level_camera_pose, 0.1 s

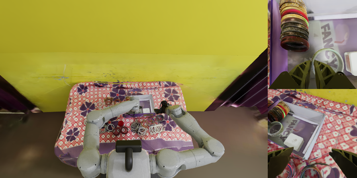R 254 1138 578, -33 76 56, 87 1 49, 79. L 28 1219 600, 0 96 28, 100 0 1, 4. Camera 1279, 2 83 56, 100 -3 0
R563785394467576556587501549079 L507805400500596528600500501004

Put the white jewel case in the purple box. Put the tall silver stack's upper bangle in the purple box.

L507812400499596528600500501000
